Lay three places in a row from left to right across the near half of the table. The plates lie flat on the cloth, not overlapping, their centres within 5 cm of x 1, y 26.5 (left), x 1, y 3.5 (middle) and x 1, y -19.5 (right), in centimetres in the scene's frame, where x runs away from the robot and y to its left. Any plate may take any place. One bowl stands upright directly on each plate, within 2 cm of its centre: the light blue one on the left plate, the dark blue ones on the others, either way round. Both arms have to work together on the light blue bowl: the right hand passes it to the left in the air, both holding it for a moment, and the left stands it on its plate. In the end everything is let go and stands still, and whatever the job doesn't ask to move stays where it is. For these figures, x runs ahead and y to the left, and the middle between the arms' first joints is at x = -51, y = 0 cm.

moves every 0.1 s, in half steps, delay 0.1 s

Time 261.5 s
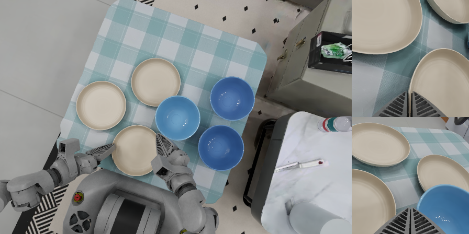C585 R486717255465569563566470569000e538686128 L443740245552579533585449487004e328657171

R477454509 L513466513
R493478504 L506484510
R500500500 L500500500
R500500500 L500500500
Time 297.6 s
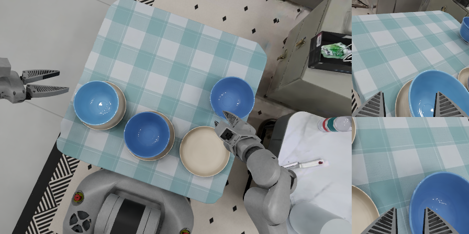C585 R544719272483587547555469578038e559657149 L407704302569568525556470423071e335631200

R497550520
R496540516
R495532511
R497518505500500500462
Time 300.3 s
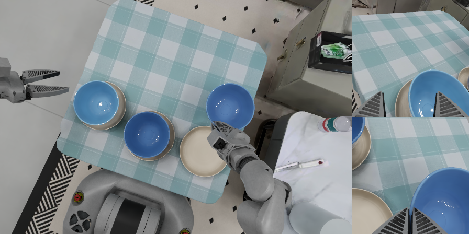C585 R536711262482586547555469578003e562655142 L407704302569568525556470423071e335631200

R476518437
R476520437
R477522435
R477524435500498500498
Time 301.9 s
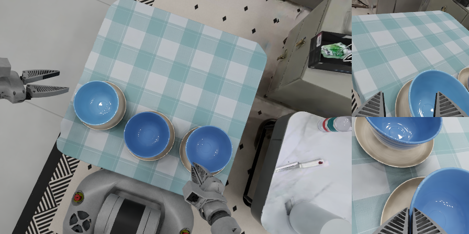C585 R521721228482586548554468577003e564658112 L407704302569568525556470423071e335631200

R487522485
R493518488
R498512493
R499512496
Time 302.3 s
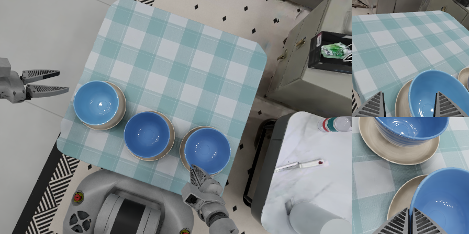C585 R520725226481586547555470578003e563660110 L407704302569568525556470423071e335631200

R497510497
R496508499e489516487
Re490516489
R493506496
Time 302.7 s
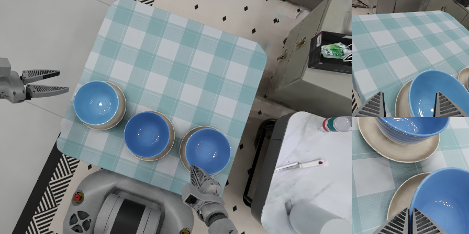C585 R520726225482586547555469578003e562661109 L407704302569568525556470423071e335631200

hold
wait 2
R500500498500498500536
R500500498500498500536
R499474487500500500524
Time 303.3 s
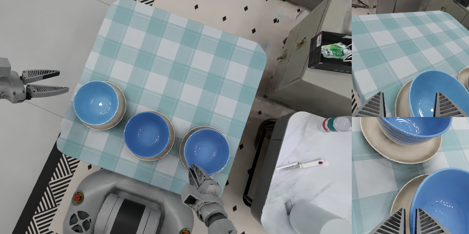C585 R519726225481586547554469578034e562661108 L407704302569568525556470423071e335631200

R499446477
R506430458498500501535
R512422449498500501534e505476470
R516440442496498499517e498488467
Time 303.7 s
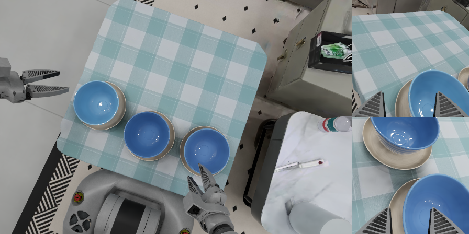C585 R522709221482585549555467577069e563657105 L407704302569568525556470423071e335631200

R517452447
R507482465
R496504485
R495504497
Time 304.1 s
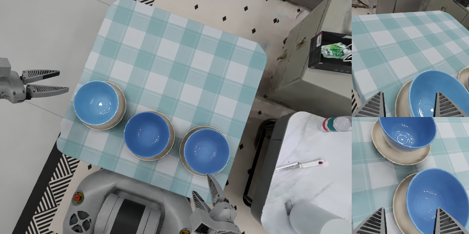C585 R524703214482586548555469578070e563655101 L407704302569568525556470423071e335631200

hold
hold
hold
hold
hold
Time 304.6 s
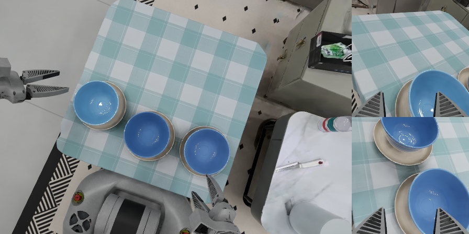C585 R524703214481586548554469578070e563655101 L407704302569568525556470423071e335631200

hold
hold
hold
hold
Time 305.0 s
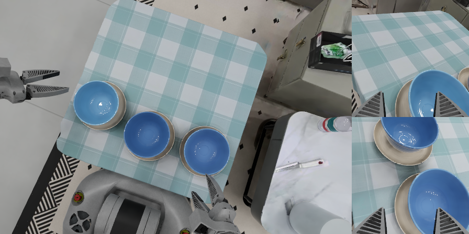C585 R524703214481586548554469578070e563655101 L407704302569568525556470423071e335631200

hold
hold
hold
hold
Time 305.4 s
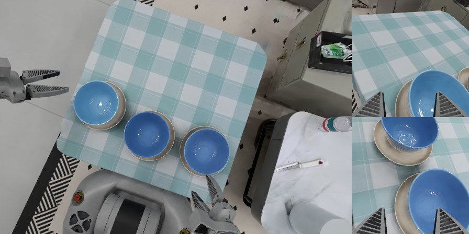C585 R524703214481586548554469578070e563655101 L407704302569568525556470423071e335631200

hold
hold
hold
hold
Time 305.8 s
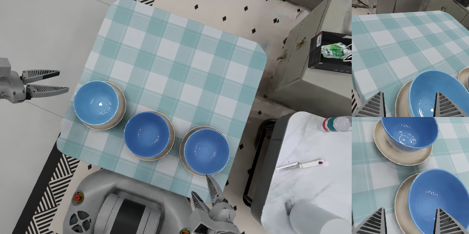C585 R524703214481586548554469578070e563655101 L407704302569568525556470423071e335631200

done
